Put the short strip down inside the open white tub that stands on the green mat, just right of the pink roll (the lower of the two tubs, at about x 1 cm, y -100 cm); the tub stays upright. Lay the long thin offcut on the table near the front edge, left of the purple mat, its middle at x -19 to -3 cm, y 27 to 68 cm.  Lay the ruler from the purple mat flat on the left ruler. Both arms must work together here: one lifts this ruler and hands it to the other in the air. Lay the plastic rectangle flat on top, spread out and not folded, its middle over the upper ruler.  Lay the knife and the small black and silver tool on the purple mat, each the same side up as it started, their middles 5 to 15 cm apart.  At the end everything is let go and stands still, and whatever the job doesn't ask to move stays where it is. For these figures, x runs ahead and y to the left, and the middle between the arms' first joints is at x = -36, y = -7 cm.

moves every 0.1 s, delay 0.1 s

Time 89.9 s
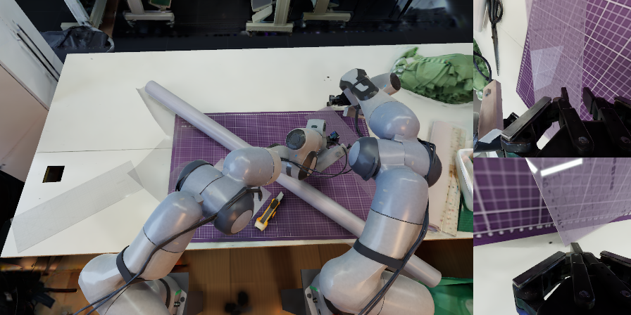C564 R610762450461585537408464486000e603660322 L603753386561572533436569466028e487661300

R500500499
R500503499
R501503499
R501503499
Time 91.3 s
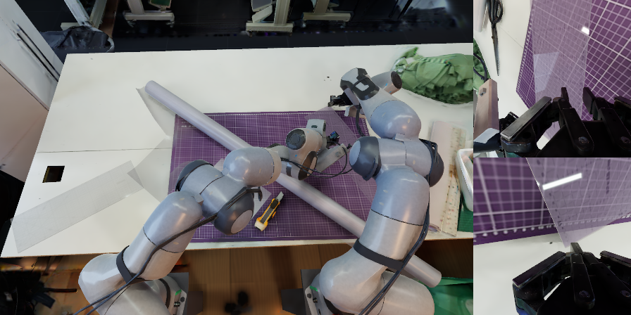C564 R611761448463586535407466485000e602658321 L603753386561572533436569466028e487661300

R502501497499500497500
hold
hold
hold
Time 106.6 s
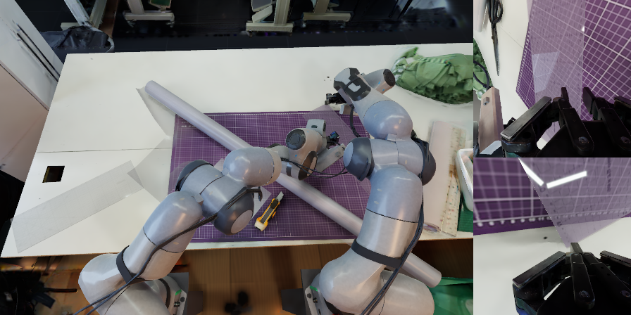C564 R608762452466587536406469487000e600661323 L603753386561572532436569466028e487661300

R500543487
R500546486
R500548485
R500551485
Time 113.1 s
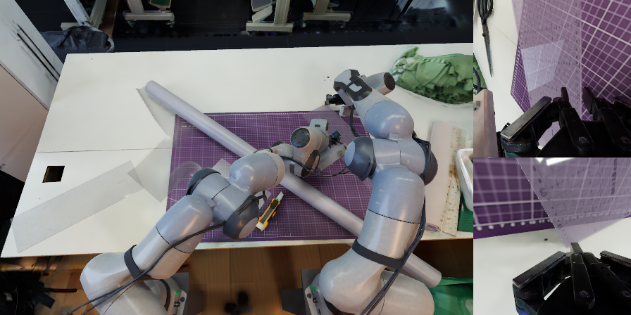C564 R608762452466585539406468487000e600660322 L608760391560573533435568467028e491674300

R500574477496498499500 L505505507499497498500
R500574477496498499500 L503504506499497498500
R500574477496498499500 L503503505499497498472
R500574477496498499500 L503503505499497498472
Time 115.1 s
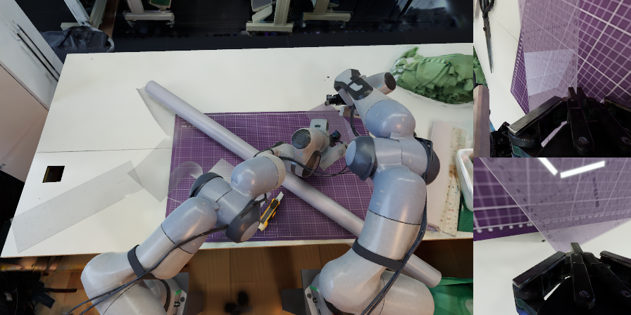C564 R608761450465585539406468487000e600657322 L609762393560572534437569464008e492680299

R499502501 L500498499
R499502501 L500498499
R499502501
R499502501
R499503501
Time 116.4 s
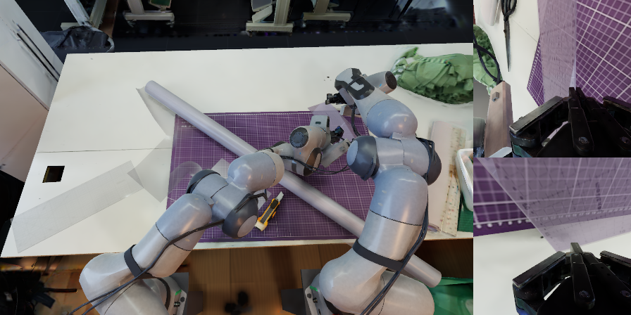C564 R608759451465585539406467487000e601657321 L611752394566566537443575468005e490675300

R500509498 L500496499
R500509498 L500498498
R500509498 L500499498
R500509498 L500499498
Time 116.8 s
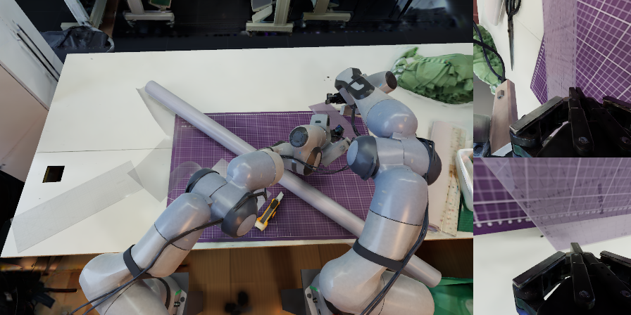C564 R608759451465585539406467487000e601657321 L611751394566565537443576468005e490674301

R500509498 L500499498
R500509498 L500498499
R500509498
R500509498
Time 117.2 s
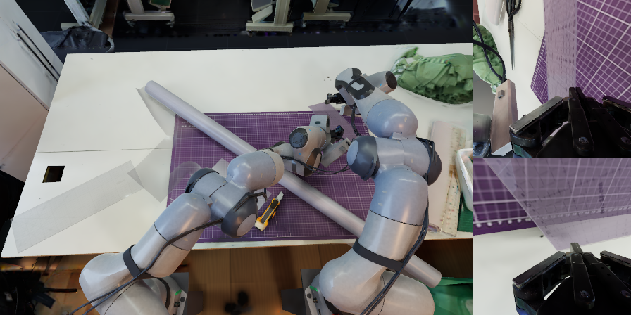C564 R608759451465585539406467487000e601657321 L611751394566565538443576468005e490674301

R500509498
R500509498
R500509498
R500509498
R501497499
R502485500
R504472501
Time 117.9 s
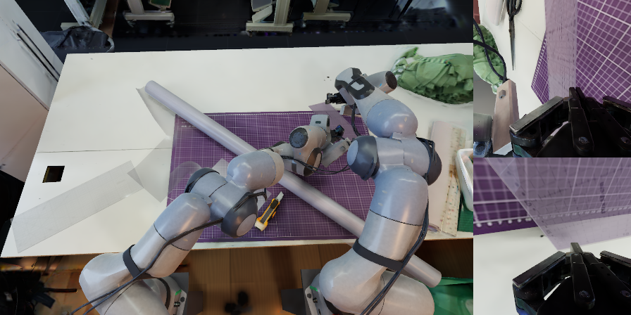C564 R608759451465585539406467487000e601656321 L611750394566565538444576468004e490673301

R505461501
R510451499 L499504500
R515446496 L499504500
R520446491 L501498502
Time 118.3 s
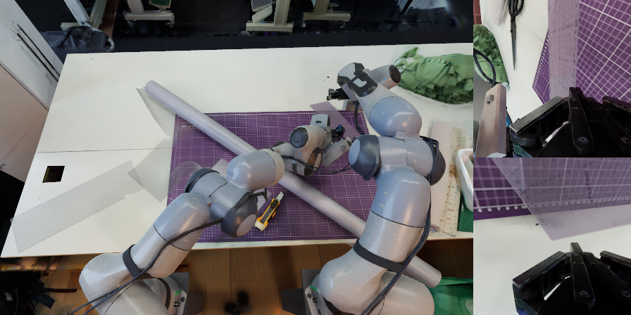C564 R609749452464585539407467487000e601652319 L611750394567565538444576468004e490673300

R522447487 L503492503
R517462487 L503492503
R516464486 L504486504
R516464485 L505481506500498501497
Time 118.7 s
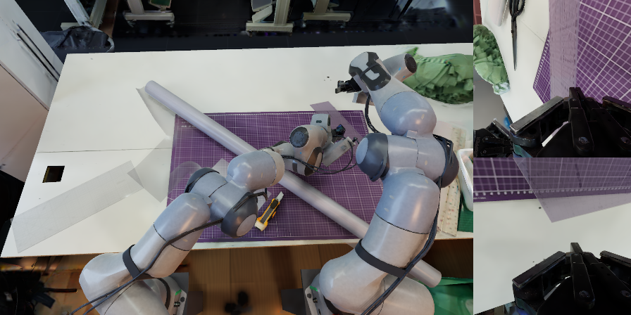C564 R614737450464585539407467487000e602646316 L612748394567565537444576468004e490672300

R517462483 L502479507499497502497
R518460481 L499477507498497503497
R519461477499498496514 L491478507496495506497
R518463473499495493500 L483480506494494508497
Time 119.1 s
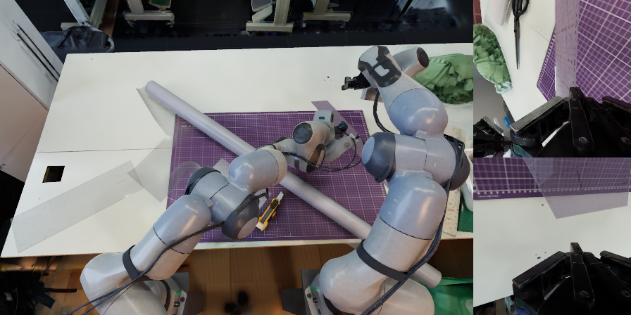C564 R618728446465585539406468487000e603640313 L612743395564567537442574467004e491668299

R517467469499493490509 L474482506493493510497
R516469467500491488500 L469483504492493511497
R515473464500490487500 L465484502491493512497
R515475463500490487504 L463486502491492512497
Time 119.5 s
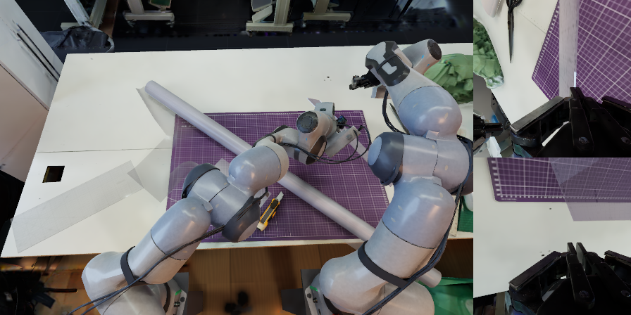C564 R623721439471589535405477481009e602632307 L605738396556575535436566460003e490660296

R513478464501489487509 L460488501491491512497
R511480466501489486509 L459489501492490512497
R509482468502489486510 L457490501492490512497
R507483470502490486506 L457491501492490512497
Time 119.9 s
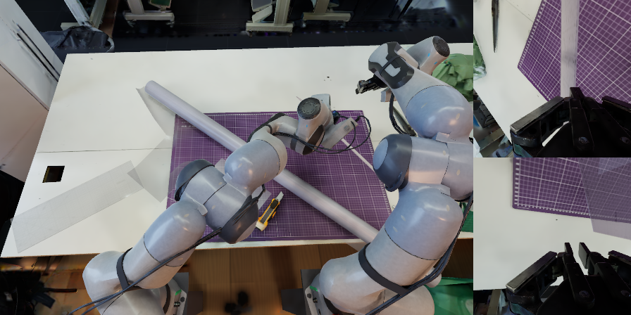C564 R627717429479593531405488472018e600625301 L594735397545584531433555450003e488652295

R505483470502490488509 L456491502492491512497
R504484470502490489500 L455491502493491512497
R503484470503490493507 L455491503493491512497
R502484470503490495500 L455491504493490512497
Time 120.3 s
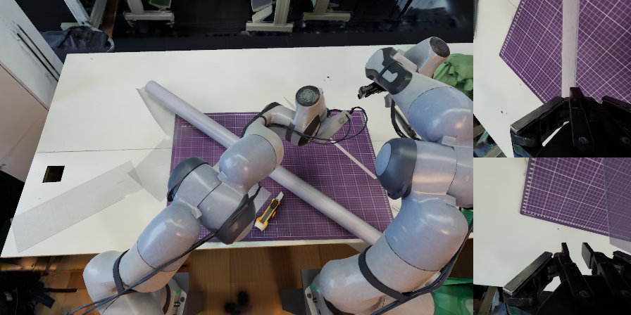C564 R627715422485594529407497463027e597619295 L582732397535590525431543441003e486646293

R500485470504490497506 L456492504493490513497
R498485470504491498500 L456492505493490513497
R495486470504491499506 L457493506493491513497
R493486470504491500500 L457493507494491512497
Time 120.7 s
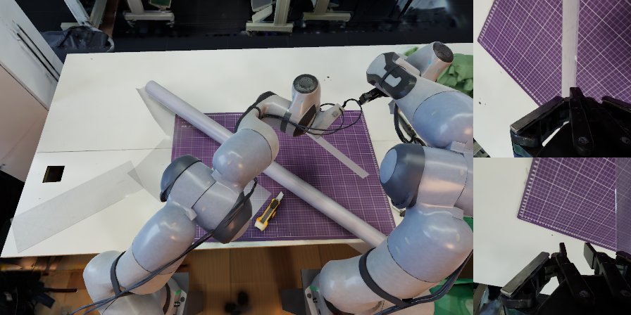C564 R625714413485595528411499455033e595614289 L571731396524595518432530433003e483642293

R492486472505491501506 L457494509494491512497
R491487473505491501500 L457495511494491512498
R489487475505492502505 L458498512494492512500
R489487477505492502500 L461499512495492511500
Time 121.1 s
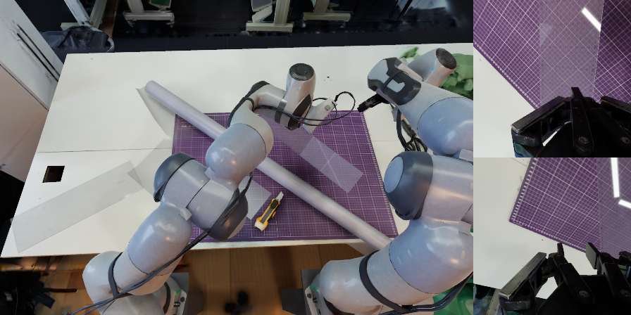C564 R623713405483595526415499448039e594611284 L560728396516598510433518428000e481640293

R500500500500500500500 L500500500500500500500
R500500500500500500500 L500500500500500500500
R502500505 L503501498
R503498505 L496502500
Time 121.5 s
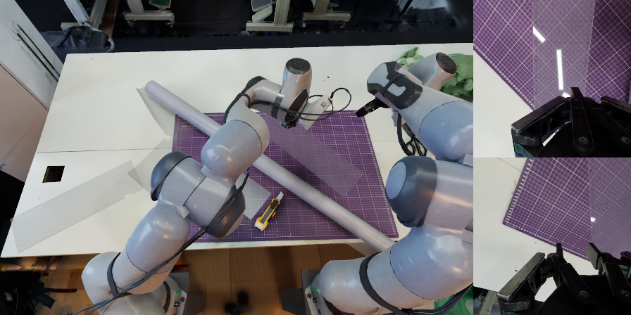C564 R621714402482595525416498446042e593610281 L559728395516598508433517427000e480640294

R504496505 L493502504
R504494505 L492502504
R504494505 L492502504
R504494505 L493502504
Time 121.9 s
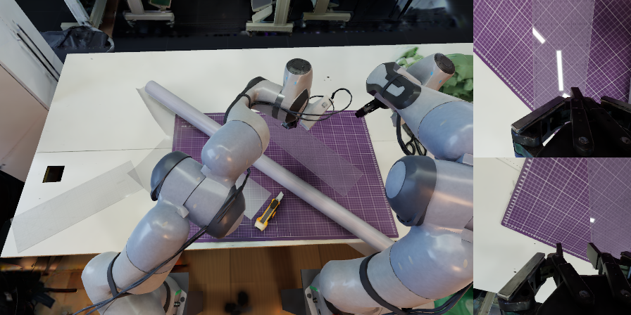C564 R621715401482595524416498446042e593610281 L558728395516598508434516427000e480640294

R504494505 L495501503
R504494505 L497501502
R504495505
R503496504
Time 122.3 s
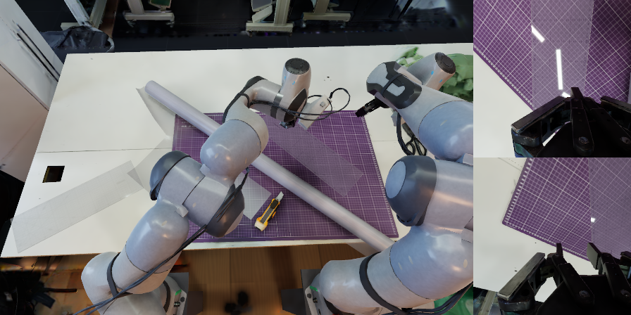C564 R621713402482595525416499446042e593610281 L557728396515599508433516427000e479640295

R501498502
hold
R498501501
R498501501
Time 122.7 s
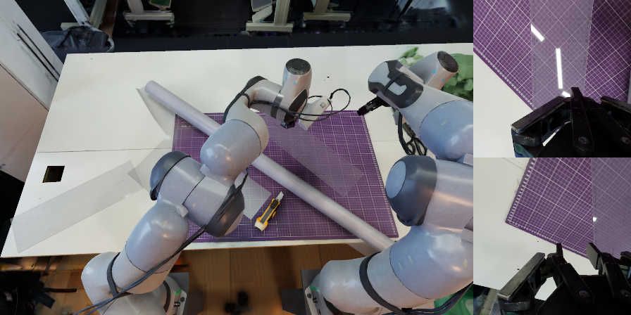C564 R622713403482595526416499446042e594610281 L557728396514599508433516427000e479640295

R498506490497507506500 L494506514506496499500
R498511479495514512500 L489512527513492498500
R498515469493519518500 L483518539518489497500
R499518462492522520500 L478522542521488497500
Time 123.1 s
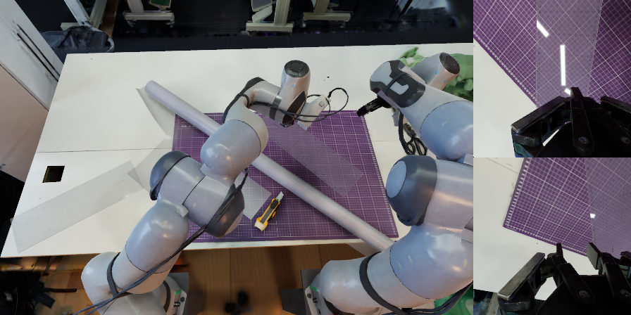C564 R622714400477594525411490455042e594610281 L555730403515597518438524425000e480640294

R499517459491523521500 L477523542522488497500
R498515457491523521500 L479522542522488497500
R496513457492523521500 L480521542522488497500
R494511457492524522500 L481521544523488497500
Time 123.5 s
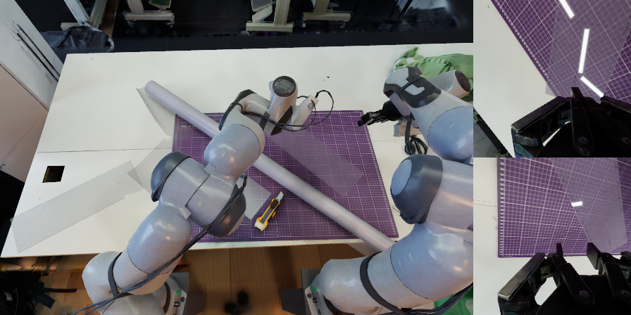C564 R623721390464590523408469478042e596610280 L548737415515590540450542424000e481641294

R493510456492524522494 L483520544523488497500
R493509455492524522494 L485519542524488498500
R493508455492524521494 L490519538519491499500
R493508455492524521500 L495519534514494500500
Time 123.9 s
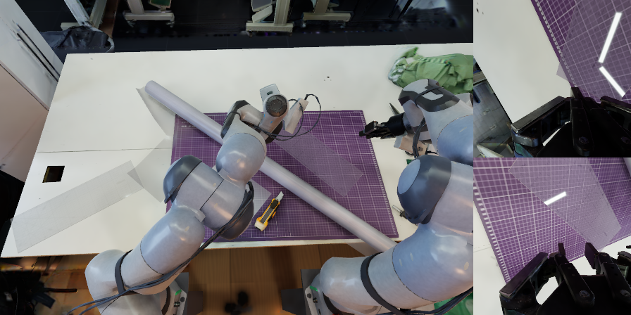C564 R624726380452584526414449504036e598609278 L542744426511580559461558428000e486649295

R492509457492524521500 L501519531509498500500
R491510458493524522500 L504518532507500500500
R491513461496521521500 L506517532506500500500
R491515463499519520500 L507519531505500499500
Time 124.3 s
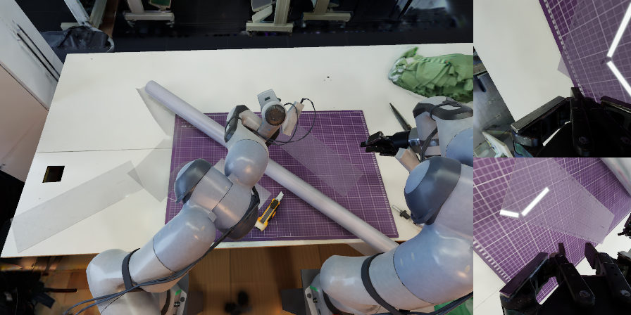C564 R623731370442575532430434527036e601609276 L540751431509578562462561430000e489657297

R491519467504516518500 L507513525505501499500
R491522470508513517500 L508508519504501499500
R491527472510511516500 L508502513503501499500
R492532474511510515500 L508497510503501499500
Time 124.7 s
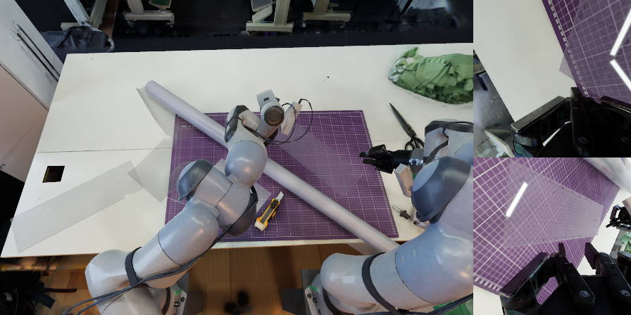C564 R622737361436563544447422534036e604610276 L541755435509577564462562431000e488663300

R494532479509509513500 L507496508
R495531483508507510500 L505497508
R496527489506505506500 L503499507
R496524495505502504500 L501501506
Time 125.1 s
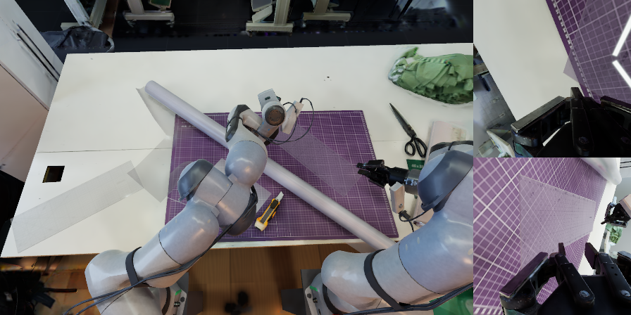C564 R621747356433552553459415533036e609613280 L542754436510576564462563432000e488665300

R496514498504501502500 L500501504
R497505500503501501500 L500500502
R499499502503501501500
R500496503503501500500
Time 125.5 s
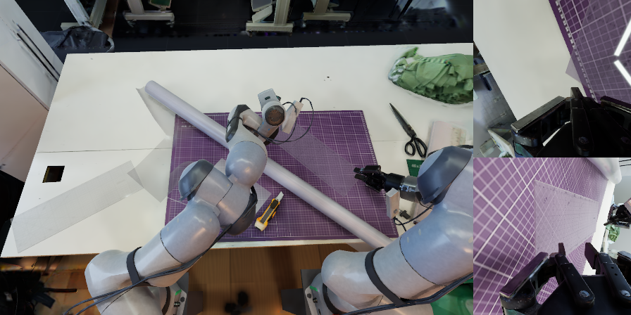C564 R620751355433551553460414533036e612616284 L542755437510575565462564433000e488666301

R499496502503501500500 L500498499
R499497502503501501500
R498497500
R498498499 L500500498
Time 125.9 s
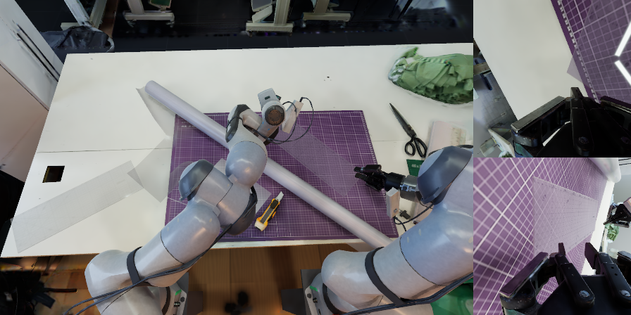C564 R621751356433550555461414531036e612616283 L542754438510575565463564433000e488667301

R498499498 L500500498
R498500498 L500500498
R498501498 L499500498
R497501498 L499501498
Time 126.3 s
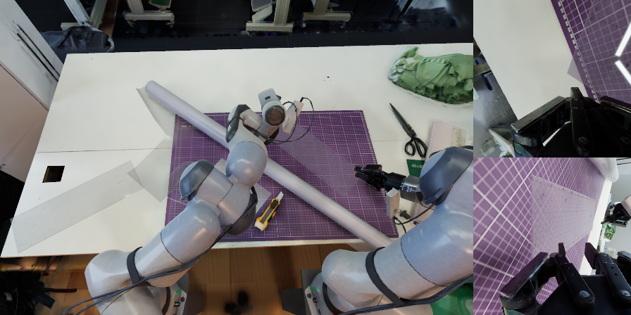C564 R621750356433549555461413530036e613616283 L543754438511575566462564433000e489667300

R498501498 L498501499
L498501499
L498501499
L498501499
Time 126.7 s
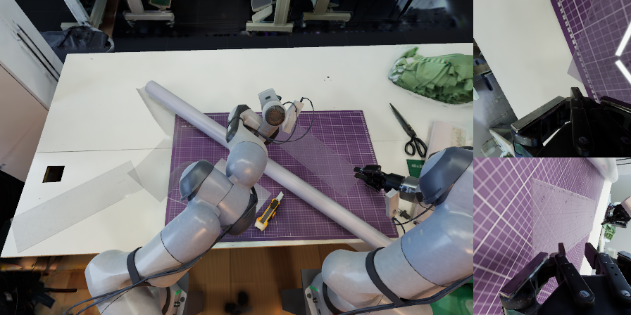C564 R620750355433549555461413531036e613616283 L542754437510575565462564433000e489666300

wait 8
L501502499
L502505498
L503506498
L504508498500500499500
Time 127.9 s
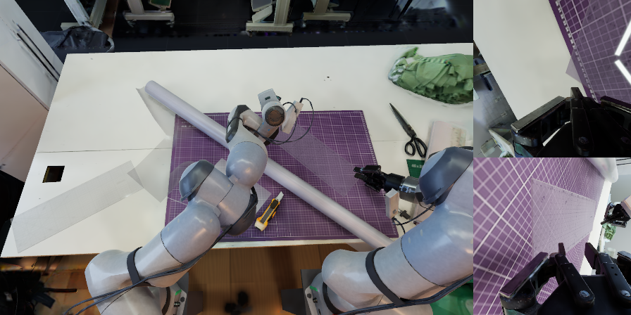C564 R620750355433549555461413531036e613616283 L542755437510575565462564433000e489667300

L504510499
L504510499
L505512500
L506513500500500498500
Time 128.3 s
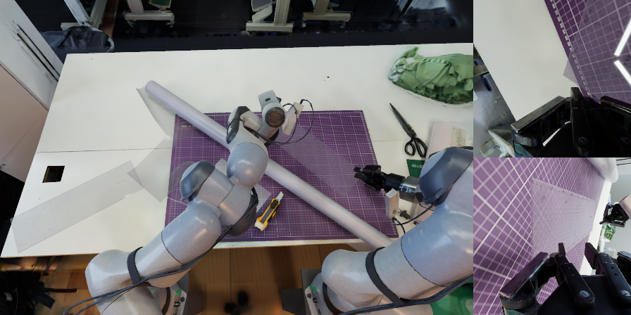C564 R620750355433549555461413531036e613616283 L543756436510575565462563433000e489667300

L506512500
L507512501
L507512501
L508511502
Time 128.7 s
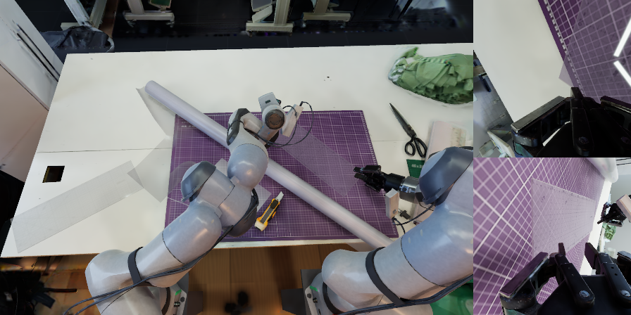C564 R620750355433549555461413531036e613616283 L543759435511575565462563433000e489668300

L508510503
L508509503
L507508504
L507508505
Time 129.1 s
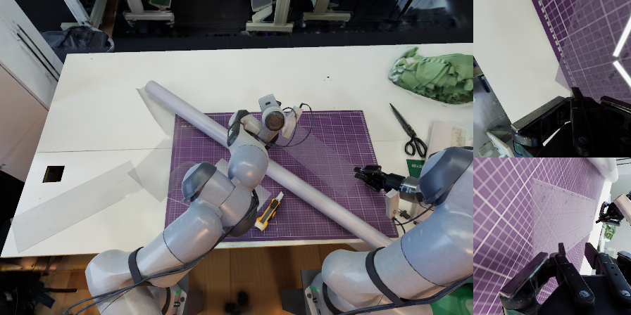C564 R620750355433549555461413531036e613616283 L543761435511576564461563433000e490669300

L507508505
L507509505
L508509505
L508509506
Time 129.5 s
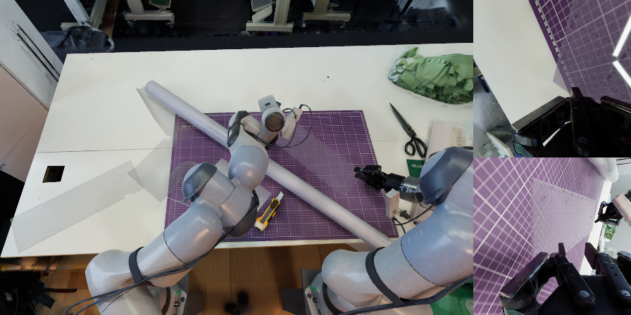C564 R620750355433549555461413531036e613616283 L543762435511576564461563433000e490670300

L508508506500499497500
L508508506500499497500
L500500500500500500500
hold
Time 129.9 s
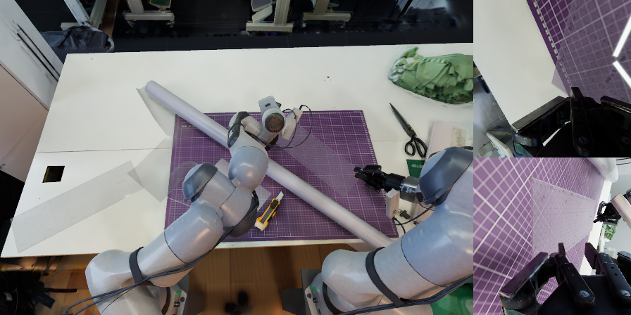C564 R620750355433549556461413530036e613616283 L543762435511576564461563433000e490670300

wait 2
L499504499
L498510497
L497517495
L497523494
L496529492
L495535490
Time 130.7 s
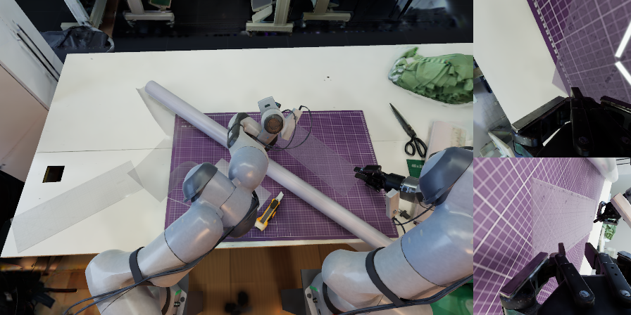C564 R620750355433549556461413530036e613616283 L543762435512574566461564434000e490670300

L495537490
L494538490497499501500
L490539491497499502500
L485540493496498502500
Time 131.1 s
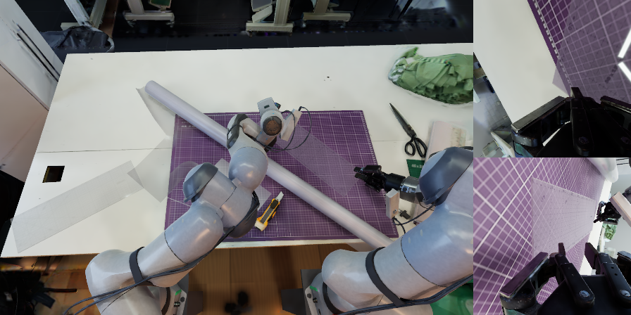C564 R620750355433549556461413531036e613616283 L543762435513573567461566435000e490670300

L480541494496498502500
L476542496496498502500
L471543497495498502500
L467544498495498503500
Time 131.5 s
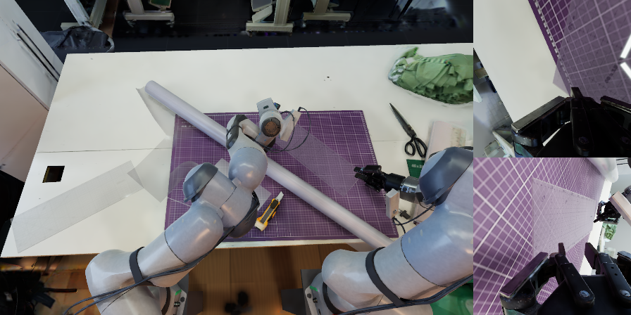C564 R620750355433549556461413531036e613616283 L542762435514572568462567436000e490671300

L466542499494498503500
L462546499494498503500e488513513
L458547501494498503500
L458549499493498503500
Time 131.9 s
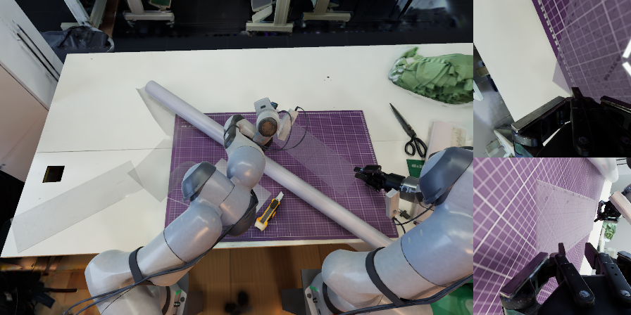C564 R620750355433549555461413530036e613616283 L539762437514571569462568437000e489671301

L460552496493498504500e487513514
L456551498493498503500
L457552496492498504500
L461553492491499505500e487511513
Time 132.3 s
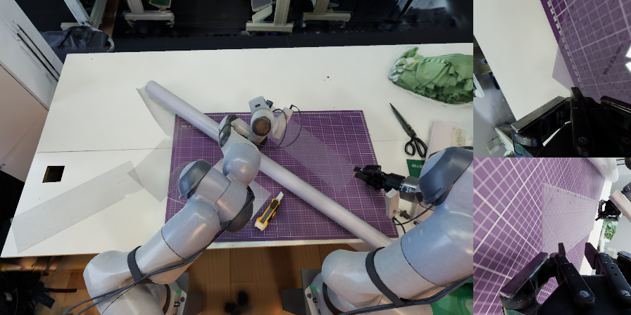C564 R620750355433549555461413530036e613616283 L535762439514570570463569438000e487671303

L461553492491499504500
L462552492491498505500
L462555490490498505500e487511512
L460554491490498504500
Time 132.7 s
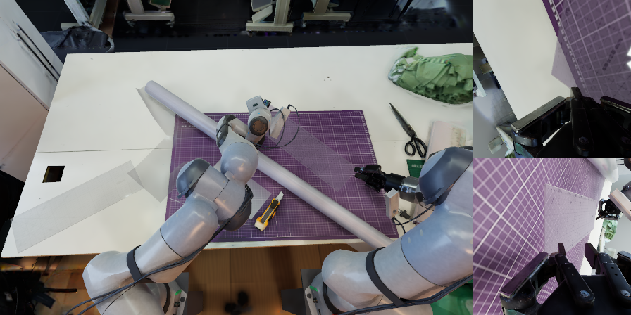C564 R620750355433549555461413530036e613616283 L532762441515569571463570439000e485671304

L462554490490498505500e488511512
L465554488490498504500
L469554486490498505500
L473554484490498505500
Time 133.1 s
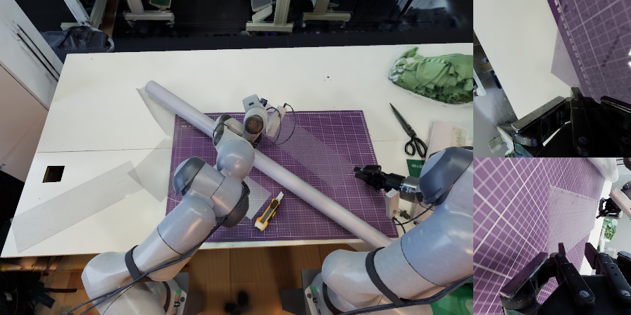C564 R620750355433549555461413531036e613616283 L529762443515569571463570439000e484670306

L475558482489498505500e495512506
L476559482489498505500
L476558482489498505500
L500500500500500500500
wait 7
L501498501
L503495503
L506494505
L508493508498500501500
L511493511497499501500
L514494514496499501500
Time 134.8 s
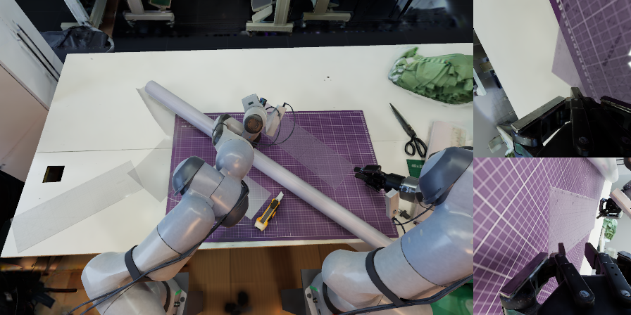C564 R620750355433549555461413531036e613616283 L530762443515570570463569438000e483670306

L515495517496499501500
L514498518496499501500
L512501517
L511503518498499500500
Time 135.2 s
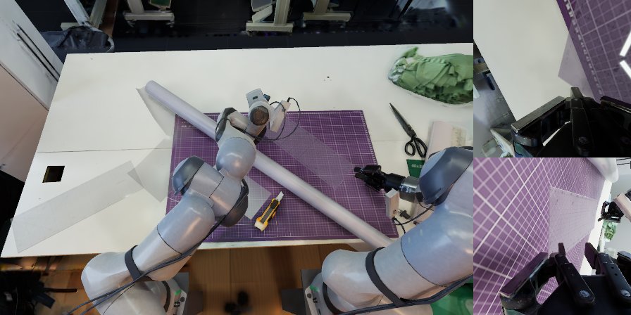C564 R620750355433549555461413531036e613616283 L533760445512574566462565434000e483672306

L510505517
L511504517499499499500
L509503515
L508504513
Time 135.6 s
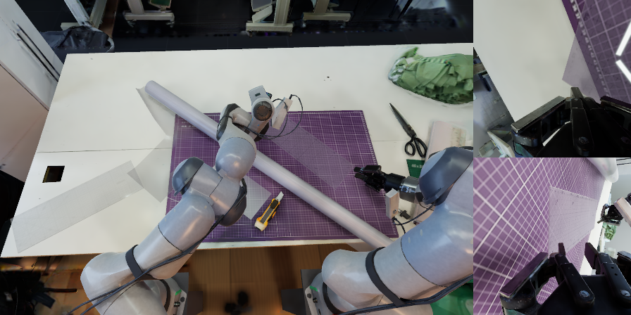C564 R620750355433549555461413531036e613616283 L535760447511575565461563433000e482675308

L507505512500499498500
L506505510
L505503509
L505502508
